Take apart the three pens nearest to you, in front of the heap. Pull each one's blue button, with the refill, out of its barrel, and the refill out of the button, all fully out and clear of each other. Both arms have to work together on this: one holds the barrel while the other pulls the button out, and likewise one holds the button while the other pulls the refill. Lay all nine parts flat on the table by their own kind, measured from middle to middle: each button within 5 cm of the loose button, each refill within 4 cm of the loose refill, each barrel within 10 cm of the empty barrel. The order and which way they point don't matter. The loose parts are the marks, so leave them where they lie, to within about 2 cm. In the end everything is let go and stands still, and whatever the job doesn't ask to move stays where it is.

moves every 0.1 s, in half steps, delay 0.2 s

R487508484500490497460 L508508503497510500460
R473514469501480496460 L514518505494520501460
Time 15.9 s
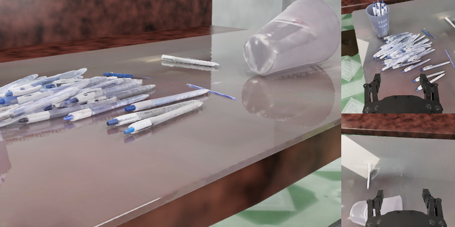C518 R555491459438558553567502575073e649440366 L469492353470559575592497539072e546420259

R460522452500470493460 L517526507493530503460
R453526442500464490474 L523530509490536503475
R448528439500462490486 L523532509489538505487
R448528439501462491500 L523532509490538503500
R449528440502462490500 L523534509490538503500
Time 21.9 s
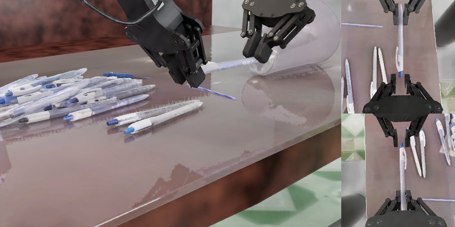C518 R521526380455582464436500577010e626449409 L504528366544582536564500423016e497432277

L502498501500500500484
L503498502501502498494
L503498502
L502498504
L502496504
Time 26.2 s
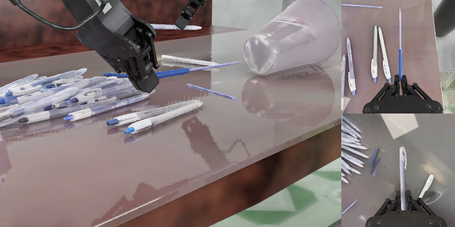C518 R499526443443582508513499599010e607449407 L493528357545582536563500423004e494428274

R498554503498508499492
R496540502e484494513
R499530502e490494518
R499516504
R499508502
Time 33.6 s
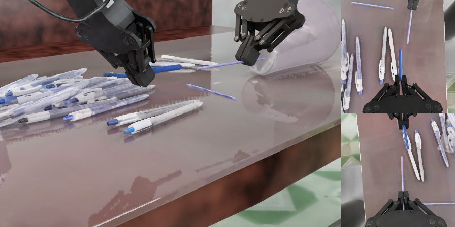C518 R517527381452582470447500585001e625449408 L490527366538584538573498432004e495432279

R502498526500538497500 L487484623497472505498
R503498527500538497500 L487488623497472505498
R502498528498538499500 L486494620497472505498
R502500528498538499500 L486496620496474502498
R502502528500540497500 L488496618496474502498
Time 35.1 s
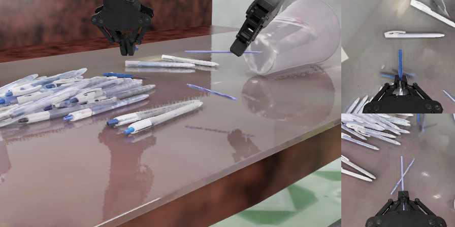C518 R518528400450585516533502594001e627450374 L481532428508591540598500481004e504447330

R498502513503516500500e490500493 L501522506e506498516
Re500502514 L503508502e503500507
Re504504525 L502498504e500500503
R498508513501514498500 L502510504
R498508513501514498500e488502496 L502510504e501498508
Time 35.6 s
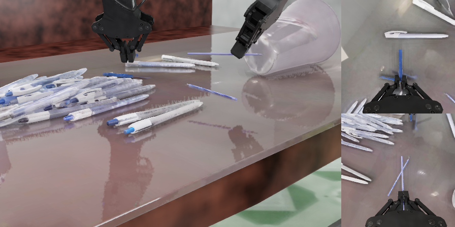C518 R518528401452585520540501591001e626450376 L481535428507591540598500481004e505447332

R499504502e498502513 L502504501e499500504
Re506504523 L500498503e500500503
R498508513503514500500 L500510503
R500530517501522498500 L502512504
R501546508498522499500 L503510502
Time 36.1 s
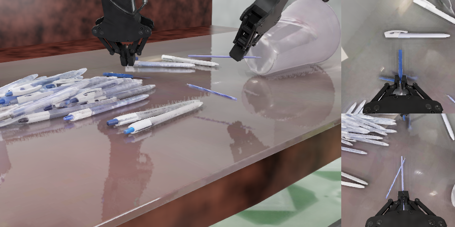C518 R518530404455585526550500587001e624451378 L481537429507591540598500481004e505447333

R507546505500512497500 L499502504
R502534501e491506530
R499518504e498506538 L502498504
R498508506 L502498504
R497504500 L502498504
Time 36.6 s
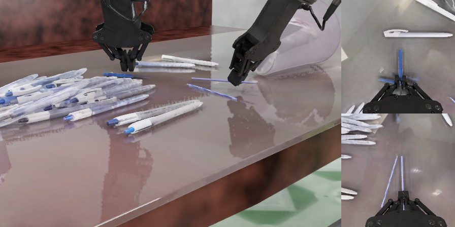C518 R519539405458586530559500581001e620451377 L481538429507591540598500481004e505447334

hold
hold
R497498500
R497498500
hold
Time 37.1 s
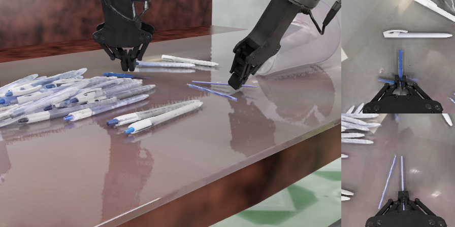C518 R519540405458586530558500581001e620451379 L482538429508591540598500481004e505447334

hold
hold
R500500500500500500514 L500500500500500500514
R500500500500500500509 L500500500500500500509
R500500500500500500505 L500500500500500500505
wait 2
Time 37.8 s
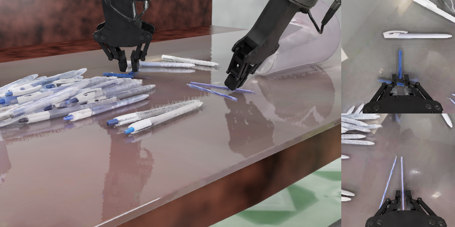C518 R518540405458586530558500581010e620451379 L482538429508591540598500481012e505447333

hold
R498476496500492500500 L500474497500502500500
R495450494500486500500 L500448497501506498500
R487452484500476503507 L488432472504516498505
R481468472499466504507 L478430445507524497505
R481484472500462503505e508502562 L464458416506528499500
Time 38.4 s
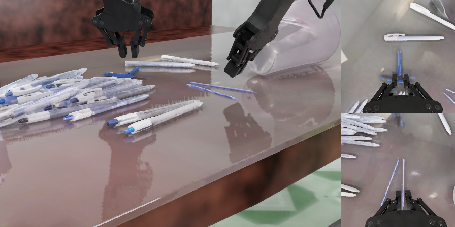C518 R517533403455586525550501587011e622451383 L482528428512590541597498475013e502446328

R476488476503462502500e498500565 L461486402506530499500
R476496471502462501500 L458502392505528496500
R476498471500462503500 L457504394505526496500
R480500473502462501500 L457504394504526498500
R481500475503462502500 L458506392504526498500
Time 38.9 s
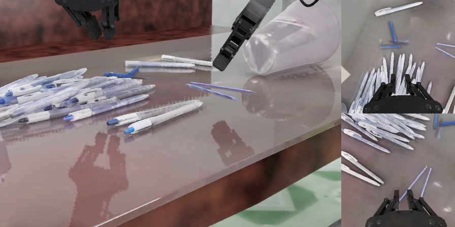C518 R511531394447584507517503599015e622451396 L473522405526587543587499451016e491441309

R478500472503462502500 L457506391505526496500
R480502473502462501500 L458506390503526495500e463460459
R477498474502462501500 L459504395502526497500e461458468
R477500477503462502500 L459504398501526498500
R477500474502462504500 L468504424501518498500
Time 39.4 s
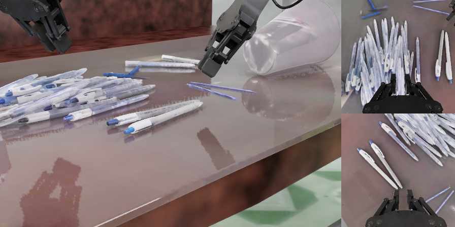C518 R506531386447584488482503598015e615449409 L463522379539583540571500430016e484434298

R478500472503462502500 L474504443501512498500
R477500474503462502500 L488502472501506498500e481480496
R475498473500462503500 L494502488e481480496
R478500475502464501500 L497502493
R478500475503464502500 L499502494
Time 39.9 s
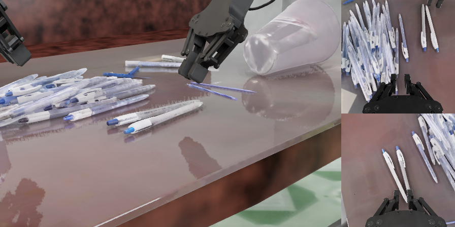C518 R501531377452582469449502586015e603445417 L458523368544582537564500423016e479429296

R478500472502464504500
R478502475502464501500
R483502483502472501500 Le487484498
R484502491503482502500 Le484480498
R495504497503492500500 L497502493
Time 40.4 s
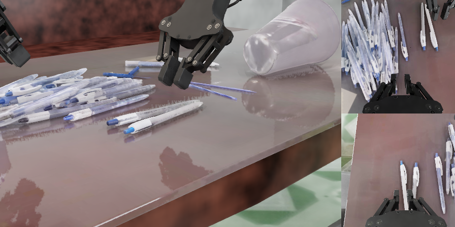C518 R496530370462581456425501566015e590440419 L459523368545581538564500423016e478427296

hold
hold
hold
R511512515
R524524529
R522530528500498500500
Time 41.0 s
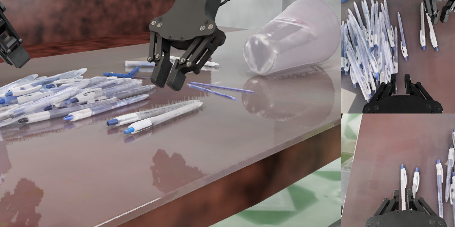C518 R495531370464582455422500563015e587439419 L458523368545582537564500423016e476425296

R514530512
R504528501 Le490488500
R502528497 Le488486499
R502520497 L498500496
R507520500
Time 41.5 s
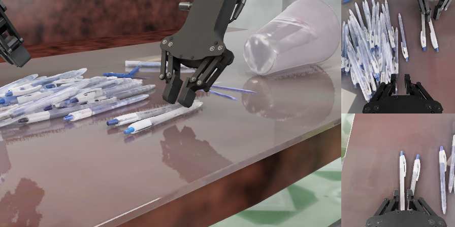C518 R497537374463581454421499562015e587440418 L458523368544582537564500423016e475425296

R512518504502502497485
R515518506502502497485
R517516504501500496494
R514514505
R514514505
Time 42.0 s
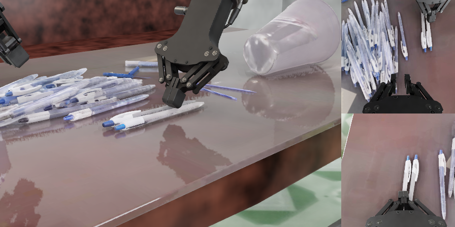C518 R496538373463581454421499562000e586440417 L458523368544582537564500423016e475424296

R514512505
R515492506 L532504500
R515472506 L560508501501500498500
R526454518501510498500 L596514499503502495500
R535440527499518502500 L612516498503502495500
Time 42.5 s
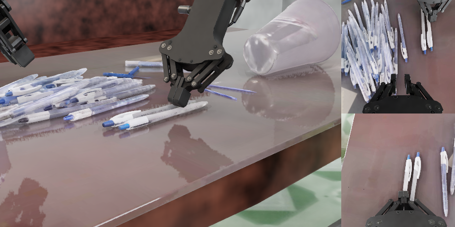C518 R500537374465582455422501562000e591440420 L463523368544582537564501423016e476423293

R548454536499522502500 L620516496502502494500
R553468535499524502500 L618516495503502492500
R544476524498518503500 L594512495502502494500
R532484517497512500500 L569510495
R513490506497506500500 L534504500
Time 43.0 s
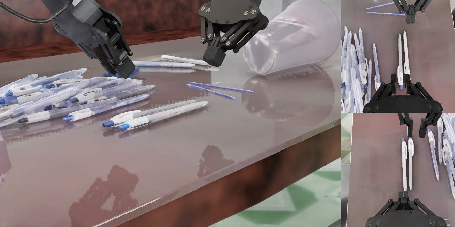C518 R511527384457582463434499575000e607440428 L490527368548578540564500423016e480424285

R502494501 L516502499
hold
hold
hold
hold
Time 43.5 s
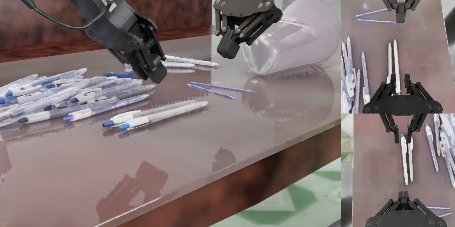C518 R512526384456582463436500577000e610440429 L494527368548578539563500423016e481423283

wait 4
R487518498500498500515 L482496487
R473538493500496500515 L466492476498500503500
R475542494501494498512 L446490462495498507500
R482538497 L441486459494500505500
R490532503 L452488464494500505500
R499530502 L460490477497500505500
R502528501 L479494488
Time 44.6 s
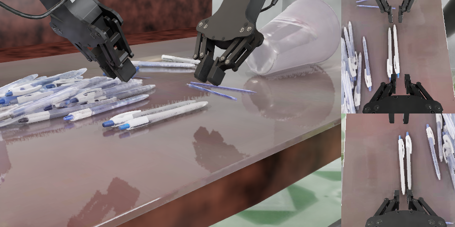C518 R507534383457581462434500575014e604441425 L483525360545581537563499423016e479419281

R504528498 L492498497
R501518491
R499508484
R504502481
R510502482
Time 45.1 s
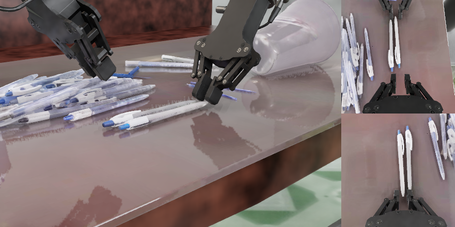C518 R506538382457581462434500575014e602442423 L481524359545582536563499423016e478417281

R508504486
R501504488501502498500
R491502489503506500500
R485500487500510500500
R480498486500510500500
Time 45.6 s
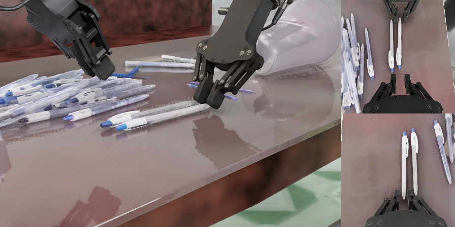C518 R507539379456582464436500577014e602443421 L481524359545582536563500423016e478417281

R481500489500510500500
R490502493
hold
hold
hold
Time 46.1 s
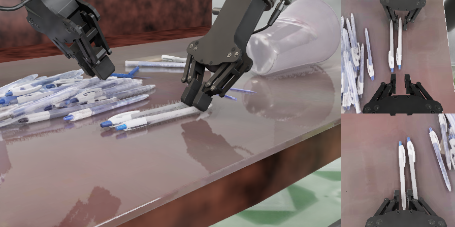C518 R503539377453582466441500580014e600444418 L481524359545582536563500423016e478417281

hold
R497500498500496500500
R495498494500490500500
R495500497500492500500
R496506502
R500506500500498500485
R500502500502498501485
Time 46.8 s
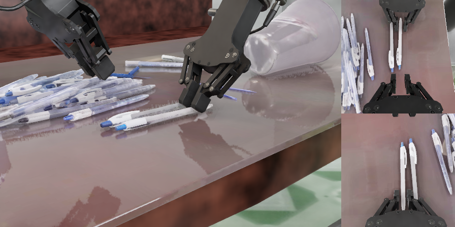C518 R502539376455582464438501579014e599444418 L481524359545582536563500423016e478417281

R500500500502498501491
R500500500500498500492
R500500500500500500492
R502480501
R503460502
R518446515 L518504510
R534442531502498501492 L534508521
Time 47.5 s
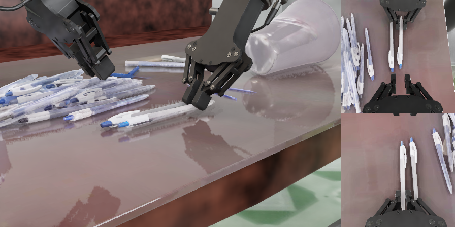C518 R503536376456582464438501578010e602443420 L481524359545582536563500423016e478418281

R549456542 L555512534
R551468543499496502492 L564516538
R542480534 L556512532
R528484527 L544508524
R510488510 L524504512
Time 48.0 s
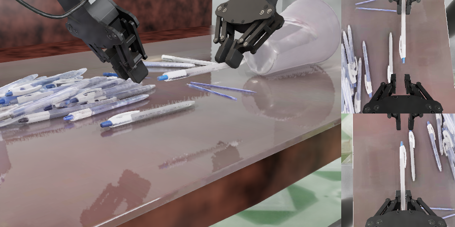C518 R515527386456582464437501578009e613440428 L491527366544582536563500423016e480421282

R502496504 L512502504
hold
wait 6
L513500509
L525502517
L529500521
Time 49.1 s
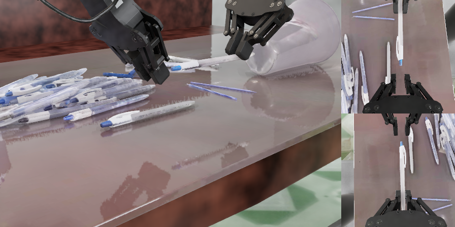C518 R516526387456582463436500577009e616439431 L495528368544582536564500423016e481423283

L523500519
L512498514
L506498509
L501498506502500501484
L501498506502500501484
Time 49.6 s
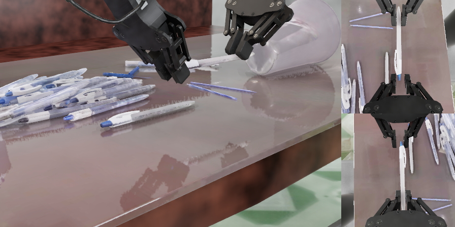C518 R516526387456582463436500577009e616439431 L499528371545582536563499423016e482425284

L503496502501500498493
L503496502
L502496504
L503496502
L503496502
L503496502
L503496502
L503496502
L503496502
L503498502
hold
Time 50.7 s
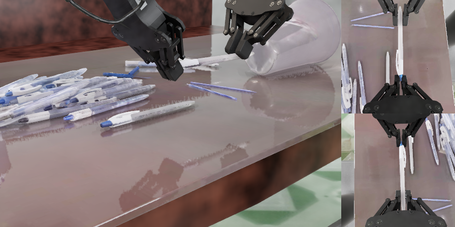C518 R516526386456582463436500577009e617439431 L499528371544582536564500423004e482425284

L503498502
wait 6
R507500505 L497498498
R512500511 L490498493
R526500523 L480500483
R539502532 L467504474
R551508546 L446510459497498505498
R551502543 L443508455
R548498539 L451508458
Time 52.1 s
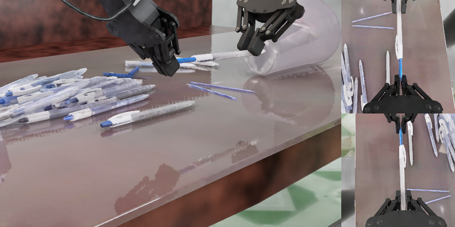C518 R523526393456582463437500577009e622436434 L496527369546581538563500422003e481423283

R548498536 L455508463495498504498
R529480550500508500492 L470506476
R508464562500516500492 L484506488
R486446576499524502492 L490504493
R478438587500528503492 L489504495
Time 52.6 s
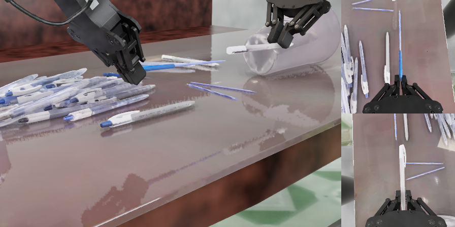C518 R532523405454582466441501581010e632431438 L489527363545581537563500422004e480421282

R471446597502528501492 L489506495
R471456600500528500492 L490506493
R471472607502528501492e498502499 L490504493
R473486611502526501492e492506497 L490504493
R474496606499526502492 L489504495
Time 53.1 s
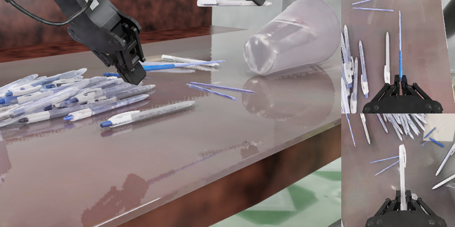C518 R526511430447582479463500593010e634427440 L489527363545581537563500422004e480421282

R474500606500526500492 L489504495
R472508605500526500492 L490504493
R472516602500526500492 L490506493
R478528583500520500492 L487506494
R482534563500516503492 L487504494
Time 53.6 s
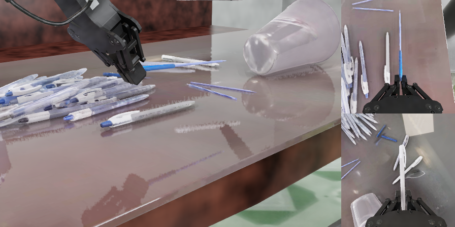C518 R520514456444582492486500599010e628429440 L490527363545581537563500422004e480421282

R489544544500514500492 L490504493
R491552533498512499492 L489504495
R492556521499508502492 L489504495
R498560513500508500492 L490504493
R501562506500506497492 L489504495
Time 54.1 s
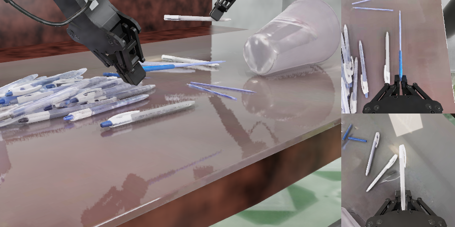C518 R516525468442581498498500600010e618433438 L489527363545581537563500422004e480421282

R501560498 L489504495
R502546497 L490504493
R503532500e475512483 L489504495
R500518500e485508487 L489504495
R498510499 L490504493
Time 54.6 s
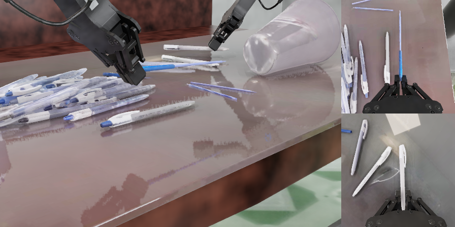C518 R517538469443582500500499600010e610436434 L489527363545581537563500422004e480421282

R500504497 L489504495
L489504495
L489506495
L490506493
L490504493
L489504495
L489504495
L490504493
L490504493
L489504495
L489506495
L489506495
L490506493
R500500500500502500514 L490504493
R500500500500502500508 L489504495
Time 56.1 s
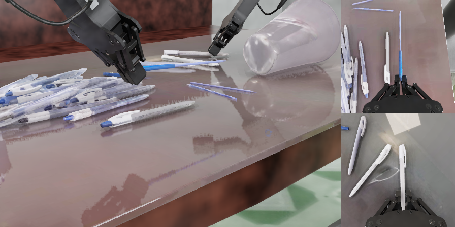C518 R517539469443582500500500600010e608437433 L490527363545581537563500422004e480421282

L487506494
L487506494
L490504493
L491504496
R502474501500496500500 L489504495
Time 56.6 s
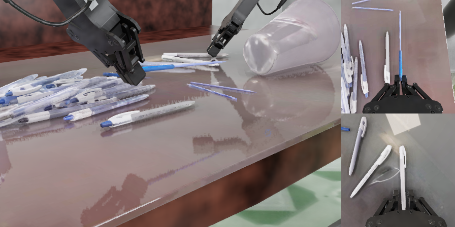C518 R516539468443582500501500600017e610436434 L489527363545581537563500422004e480421282

R500446500500494500500 L490504493
R494420481500488503500 L490504493
R488408458500482503500 L489504495
R486430426500478503500 L489506495
R485454404500476503500 L489506495
R489484387500476500500 L490504493
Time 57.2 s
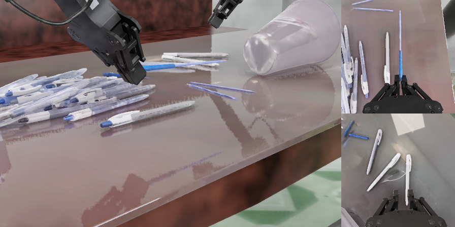C518 R515521462443582495490500600017e619434437 L490527363545581537563500422004e480421282

R488496389500476500500 L489504492
R487502386500476500500 L487506494
R487502386500478500500 L489506495
R487500386498478499500 L490504493
R489500387498478499500 L489504495
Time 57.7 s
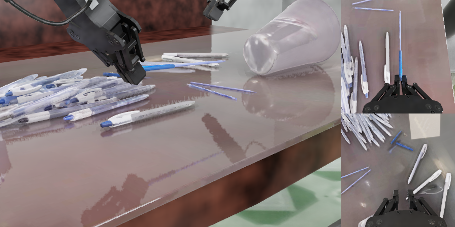C518 R512519434445582483470500596017e622435435 L489527363545581537563500422004e480421282

R486500388500478500500e486520475 L489504495
R487502386500476500500e482522473 L490504493
R487500383499478502500 L490504493
R488500389500478500500 L489506495
R489502387498478499500 L489506495
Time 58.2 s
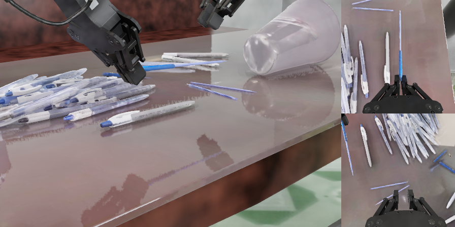C518 R509519406449582473453500588017e617439430 L489527363545581537563500422004e480421282

R488500389500478500500 L490504493
R491504408500480500500 L489504495
R494506422500484500500 L489504495
R496520453500490500500 L490506493
R497528473 L490506493
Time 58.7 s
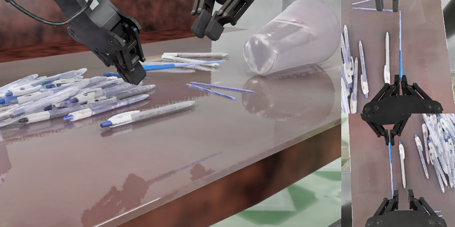C518 R506520381455582464438500579017e610443424 L489527363545581537563500422004e480421282

R503538492 L489504495
R503536495 L489504495
R502522497 L489506495
R502508497 L490506493
L490504493
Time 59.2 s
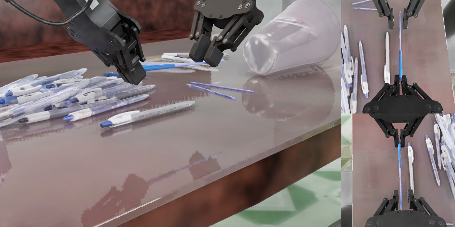C518 R506527378456582464437501578017e608444422 L490527363545581537563500422004e480421282

L489504495
L487506494
L487506494
L490504493
L491504496
L489504495
L490504493
L490504493
L489504495
L487506494
L487506494
R501500498 L490504493
R502498497 L489504495
R501498498500498500483 L489504495
R502500501500500500483 L490504493
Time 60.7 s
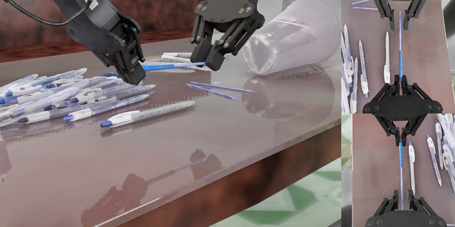C518 R506527377455582463437500577017e607444421 L489527363545581537563500422004e480421282

R500500503501500498493 L490504493
L489506495
L489506495
L489504495
R507502507 L489504495
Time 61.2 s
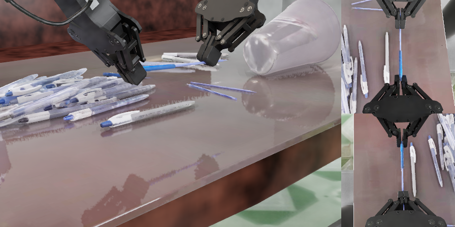C518 R506527377456582463436500577001e608444422 L490527363545581537563500422004e480421282

R512502511 L489504495
R522502518 L489506495
R528502522 L489506495
R530502526 L489504495
R532500525 L489504495
